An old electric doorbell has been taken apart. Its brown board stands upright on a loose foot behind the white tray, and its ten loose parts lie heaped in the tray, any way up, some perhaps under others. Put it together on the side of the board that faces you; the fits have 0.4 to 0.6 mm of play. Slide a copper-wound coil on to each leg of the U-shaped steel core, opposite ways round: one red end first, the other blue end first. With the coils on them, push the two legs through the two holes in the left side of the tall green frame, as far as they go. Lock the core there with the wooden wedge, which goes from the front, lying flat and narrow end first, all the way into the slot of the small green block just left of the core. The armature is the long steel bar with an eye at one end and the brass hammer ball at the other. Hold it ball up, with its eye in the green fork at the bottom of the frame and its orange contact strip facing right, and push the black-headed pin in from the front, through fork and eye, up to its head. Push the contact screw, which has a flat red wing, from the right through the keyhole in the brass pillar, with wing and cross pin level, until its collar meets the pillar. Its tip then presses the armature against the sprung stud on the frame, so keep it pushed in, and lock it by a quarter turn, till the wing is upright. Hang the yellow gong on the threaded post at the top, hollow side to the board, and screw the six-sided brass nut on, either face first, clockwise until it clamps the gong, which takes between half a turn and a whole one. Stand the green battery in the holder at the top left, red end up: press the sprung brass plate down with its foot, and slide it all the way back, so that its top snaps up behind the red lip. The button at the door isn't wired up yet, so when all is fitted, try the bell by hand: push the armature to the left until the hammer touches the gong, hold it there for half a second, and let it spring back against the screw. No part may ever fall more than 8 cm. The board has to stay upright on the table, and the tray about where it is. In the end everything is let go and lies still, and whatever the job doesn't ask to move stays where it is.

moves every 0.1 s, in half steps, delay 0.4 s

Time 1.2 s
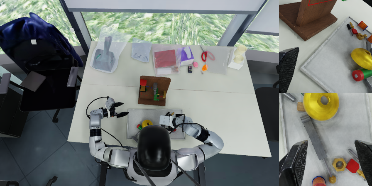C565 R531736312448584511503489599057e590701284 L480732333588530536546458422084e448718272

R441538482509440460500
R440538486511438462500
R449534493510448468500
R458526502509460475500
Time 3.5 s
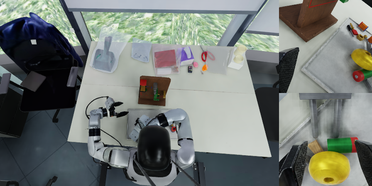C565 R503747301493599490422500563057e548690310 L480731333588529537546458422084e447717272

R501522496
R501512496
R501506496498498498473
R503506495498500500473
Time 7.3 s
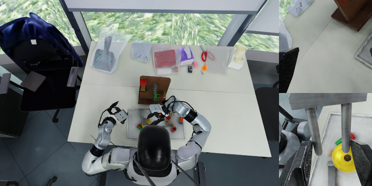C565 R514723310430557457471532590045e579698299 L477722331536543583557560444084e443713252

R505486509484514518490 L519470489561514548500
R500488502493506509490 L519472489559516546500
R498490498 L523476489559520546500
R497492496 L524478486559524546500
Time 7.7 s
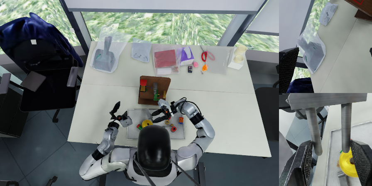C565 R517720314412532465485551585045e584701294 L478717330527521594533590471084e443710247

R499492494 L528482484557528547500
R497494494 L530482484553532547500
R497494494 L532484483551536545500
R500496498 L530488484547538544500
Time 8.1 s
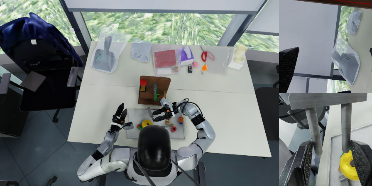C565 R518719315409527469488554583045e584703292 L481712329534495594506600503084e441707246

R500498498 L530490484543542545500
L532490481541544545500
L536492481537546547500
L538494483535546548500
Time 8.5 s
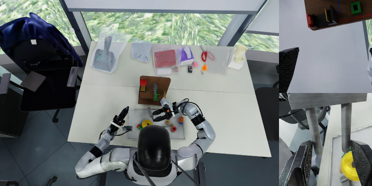C565 R518719315409526468487554583045e584703292 L486709327556478580484592536084e439704251

L542498484529546550500
L544504484523546551500
L546510481520544554500
L546512481516544554500
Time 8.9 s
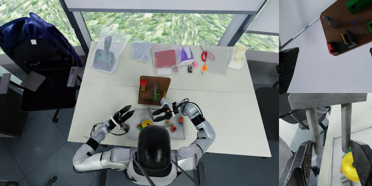C565 R518719315409525468486554583045e584703292 L493705324581480555476574563084e437699259

L538516485511536547500
L529520490508528541500
L512522496502512526500
L503516504500502512500
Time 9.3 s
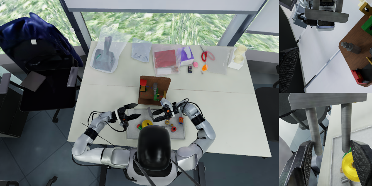C565 R518719315409525468486554583045e584703292 L502703321597500526478554582084e436694269

L497510506
L497502506
L497500506
L497500508
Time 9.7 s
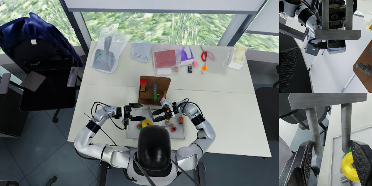C565 R518719315409525468486554583045e584702292 L508704319598520509483545587084e438692276

L497496508
L499496506
L500496502
hold
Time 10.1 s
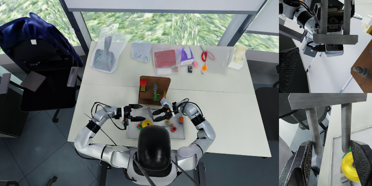C565 R518719315409525468486554583045e584702292 L507706319597521509482546587084e438692276

hold
hold
hold
L516502502498500502500
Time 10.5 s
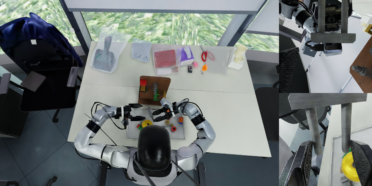C565 R518719315409525468486554583045e584702292 L507705319597521510481546587084e438692276

L529506502497498505500
L528510500495500505500
L525514494492500503500
L523510495492500503500
L523510493494502501500
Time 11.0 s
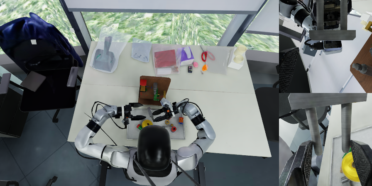C565 R518719315409525468486554583045e584702292 L509705321597521512480544588084e438693277

L519508493494502501500
L518508496
L518508496
L519508493
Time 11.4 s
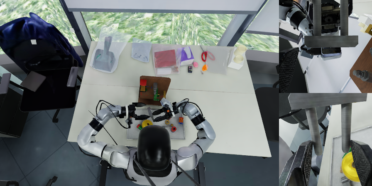C565 R518719315409525468486554583045e584702292 L513706321596523513478544587084e440695280

L515508492
L509504493
L505502493
L503502494498504500466
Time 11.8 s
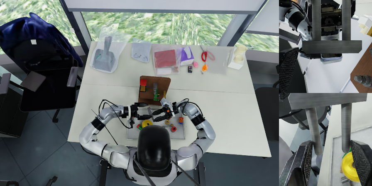C565 R518719315409525468486554583045e584702292 L516707321596524513478545587084e441696282

L503502494496504499466
L503502494496502499479
L501504496498500500486
L501504496498500500486
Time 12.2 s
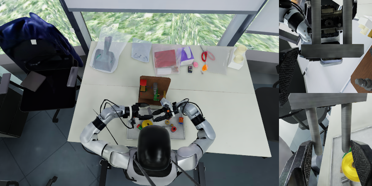C565 R518719315409525468486554583045e584702292 L517707321596524513478545587078e441697283

L500504498498500500486
hold
hold
hold
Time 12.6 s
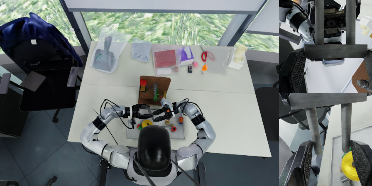C565 R518719315409526468487555583045e584702292 L517707321597523511479545587064e441697283

hold
R498498500500500502514
R498498500500500502513
R500500500500500500509
R502506500 L503486504506500497490
R502506500 L503486504506500497490
R502506502 L502488502
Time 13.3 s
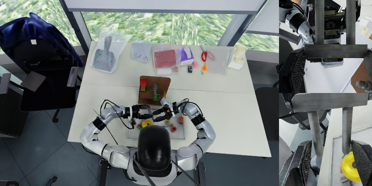C565 R518718315408524468485554583051e584702292 L517708320596525511478547585064e441697283

R523498509 L500492502
R543492516 L500494502
R555488520
R558486522
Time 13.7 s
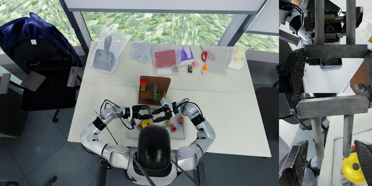C565 R518718315409524468485554583056e585702292 L517708320596525511478547586064e441697283

R545500504514490498500
R531514488529480494500
R524528470545466490500
R525534462553460487500
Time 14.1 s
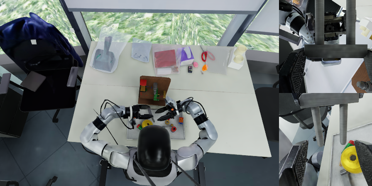C565 R525716317409525468485554583056e586700291 L517707320596524511479546586064e441697283

R527536460558456484491e516478486
R527536462561454485491e518472485
R525536464559454486494
R522536469559454488500
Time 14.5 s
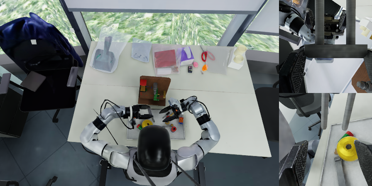C565 R530718315414534462476539589056e588698290 L517707320596524511479546586064e441697283

R525536474559454486500
R525536478559454486500
R526534482559454486500e514472482
R526532482561456487500e515468480
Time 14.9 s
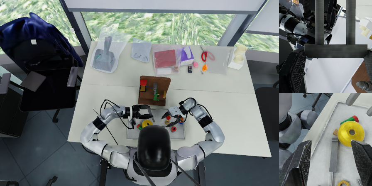C565 R535723309430557457454510588047e591694287 L517707321596524511479546586064e441697283

R526534482559454486500
R524536481555452486500
R524534484557454486500
R525534488559454486500
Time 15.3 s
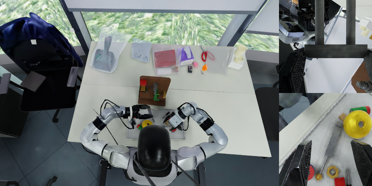C565 R539729306447577465432485572047e593691284 L517707321596524511479546586064e441697283

R525532492559454488500
R523530495559454488500
R526530496559454486500
R522530499561452485500
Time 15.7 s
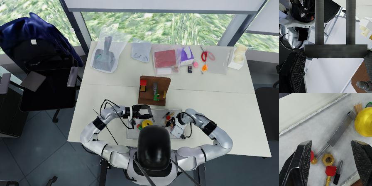C565 R544734303461590482414472542047e595687280 L517707321596524511479546586064e441697283

R523530505561452485500
R523528509561452485500
R520526513561454485500
R518524516563452485500
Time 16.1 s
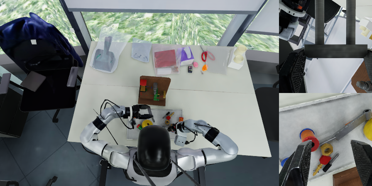C565 R548739302470595507405470507047e597682273 L517707321596524511479546586064e441697283

R514520514553460491500
R512516510543466492500
R505510503524480497500
R504508497510490497500
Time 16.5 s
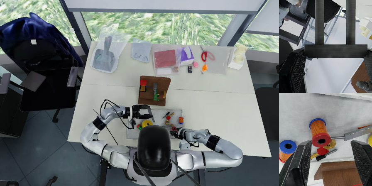C565 R553744303474591532406483472047e597676267 L517707321596524511479546586064e441697283

R505508493
R507510489
R507510489
R507510489494502499500
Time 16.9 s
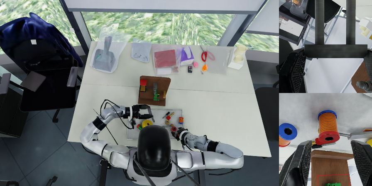C565 R554745306470582548412496453047e597675265 L517707321596524511479546586064e441697283

R505508491
R503506494
R501504496
R502502498
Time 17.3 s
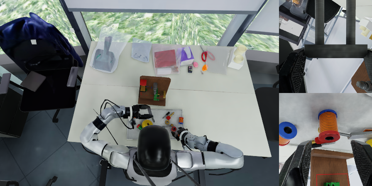C565 R554746306470582549412496452047e597675265 L517707321596524511479546586064e441697283

hold
hold
hold
hold
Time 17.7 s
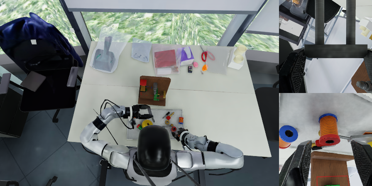C565 R554746305471583547412496452047e597676265 L517707321596524511479546586064e441697283

R495520509499500494500
R491540519498500488500
R491546525498500486500
R501544522498500484500
R504538516498500488500
R500532514499500494500
R504518512
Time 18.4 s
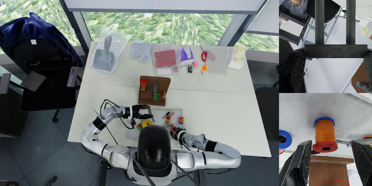C565 R552751307472584547412497453047e598684266 L517707321596524511479546586064e441697283

R503508508
R506506499497498496468
R506506497497498496468
R500500500500500500481
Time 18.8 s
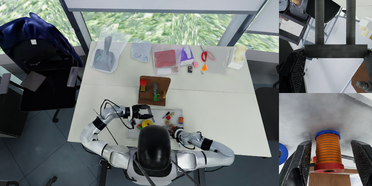C565 R551756310475585546412500453047e598694269 L517707321596524511479546586064e441697283

R500500500500500500487
R500500500500500500487
R502500500500500500487
R502500500
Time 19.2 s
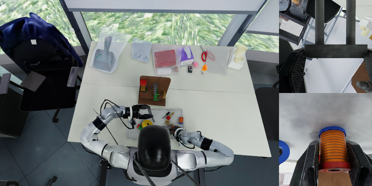C565 R551756311476585547411500454029e598694269 L517707321596524511479546586064e441697283

hold
hold
hold
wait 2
R509472505500504512490 L500506500486494490490
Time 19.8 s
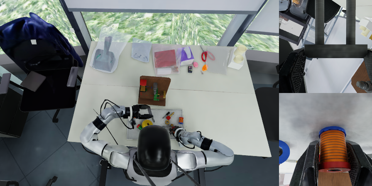C565 R551756311476585547411500454029e598693268 L517707321596524511479546586064e441698283

R518444510500508526490 L500510502473488480490
R509408523502516546490 L501514506457480468490
R489384536509518563490 L501510510452478462490
R472378542510520571490 L501512510448476459490
R460378546512522573490 L501512510446476457490
R446386544511524575490 L501516508444476457490
R443396538506526572490 L501518508444476459490
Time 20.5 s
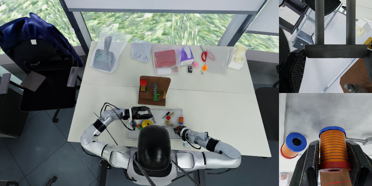C565 R556748311467583546410486460029e598680266 L517710321598515515479563574064e441701280

R426412537504526570490 L501520506444476459490
R416424534503524566490 L503520504444478459490
R419442528504518554490 L504518499444478457490
R433454524505514538490 L506518499446480457490
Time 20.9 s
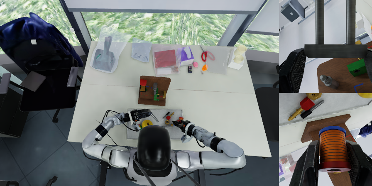C565 R550729317443562554418452469029e593666266 L517713323596498529488588547064e442708275

R462472517505510520490 L506518497446480457490
R483482510507504507490 L508518497446480457490
R499488506506502499490 L507520493444480457490
R499488506506500501490 L509518493443482455490
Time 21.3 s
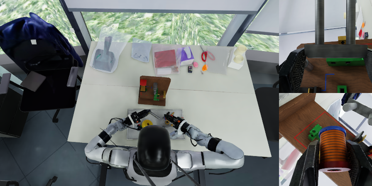C565 R536718321432538562438424479029e596673266 L516717325587488548505599515064e444715270

R499488504 L511514490454486462490
R499488506 L513510490463490469490
R499490506 L514504486479498481490
R498494502 L516498484490504489490
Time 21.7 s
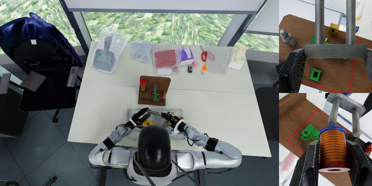C565 R533716322432534564442421481029e598680267 L515722327574487566530594485064e448721263

L518494481497508494490
L517492479499508494490
L517492479499508494490
L518490481499508496490
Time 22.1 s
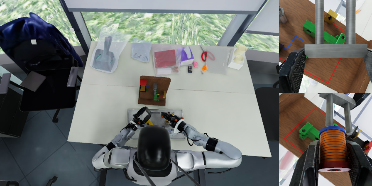C565 R533715323431533565442421479029e598679267 L514724328565490575545585472064e452724259

L514492484501506496490
L510496488
L505500495
hold
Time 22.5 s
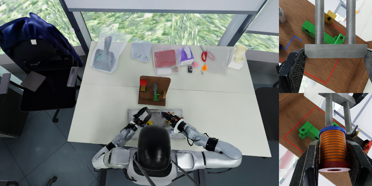C565 R533715323432533565442421479029e598680267 L515724327566490574546584470064e452724259

hold
hold
hold
R498502502
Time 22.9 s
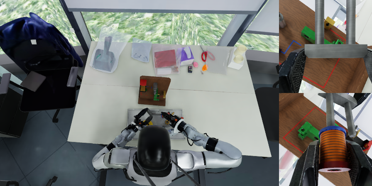C565 R532715323431532565443421479029e598680267 L517723326567489573547583469064e452724259

R495506507
R497506506
R503506504
R500508502
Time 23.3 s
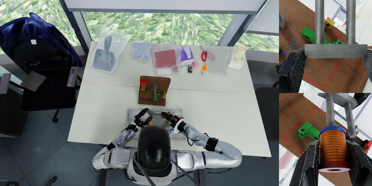C565 R532715323431532565443421479029e598680267 L517723326568489573547583469064e452724259

R494508503
R490510503
R493510505
R490510501 L502496498
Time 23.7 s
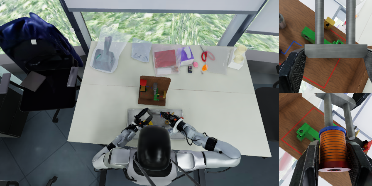C565 R531715323431532565443420478029e598683267 L517723326567489573547583469064e452724259

R488510500 L503494495
R490508497 L505494493
R491506495 L507492493
R493504495 L509492493
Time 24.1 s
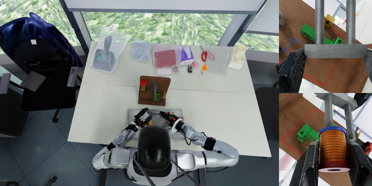C565 R530716325432532566443421479029e598686268 L516724326566490574546583470064e452724259

R495504495 L509492493
R495504495 L509490493502506498490
R495504493 L509490493502506498490
R495504493 L509490493
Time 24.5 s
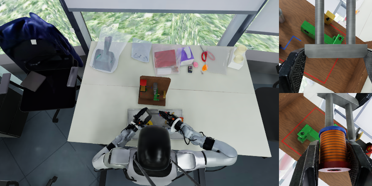C565 R530717325433532567442421479029e598689269 L515725327565491575546583470064e452724259

R493502493 L509490493
R493502495 L507490493
R493502493 L507490493
R493502493 L507490493
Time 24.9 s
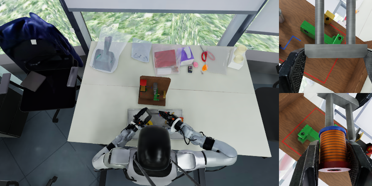C565 R530717325433532567442421479029e598688269 L515725327566491575546584470064e452724259

R493502495 L507490493
R493502495 L509490493
R499498492 L509490493
R505496491 L507490493
R507494493 L507492493
R509490495
R523490503 L490512512496492503490
R517492504 L488512512496492503490
R508496503 L489510510496494503490
